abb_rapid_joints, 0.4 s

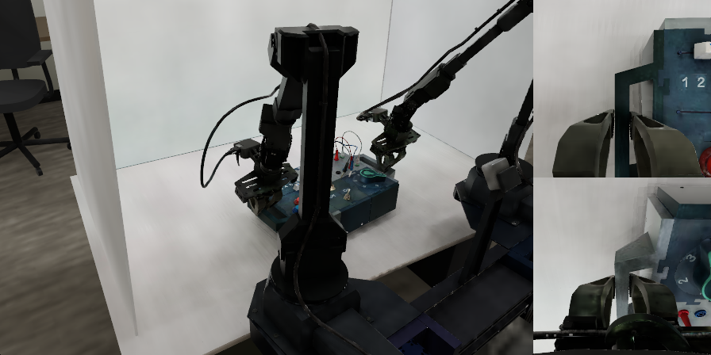R joints 21 -4 55 -13 25 33, 261 -202 88, 25 -1 -97, 0 100 -1, 15. L joints -25 2 49 15 24 -39, 298 180 89, 28 0 -96, 0 -100 0, 14. Camera -363 627 672, 69 -49 -53, -58 -82 0
T_ROB_R: MoveAbsJ [21.2,-3.8,55.3,-13.3,25.0,32.6], vmax, fine, tool0;
T_ROB_R: g_MoveTo 14.6;
T_ROB_L: MoveAbsJ [-25.1,2.5,48.6,15.5,24.3,-39.3], vmax, fine, tool0;
T_ROB_L: g_MoveTo 14.4;

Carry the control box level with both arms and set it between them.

T_ROB_R: MoveAbsJ [21.4,-2.9,55.4,-14.8,22.9,34.8], vmax, fine, tool0;
T_ROB_R: g_MoveTo 0.0;
T_ROB_L: MoveAbsJ [-25.8,3.4,49.0,16.9,22.8,-41.0], vmax, fine, tool0;
T_ROB_L: g_MoveTo 0.0;
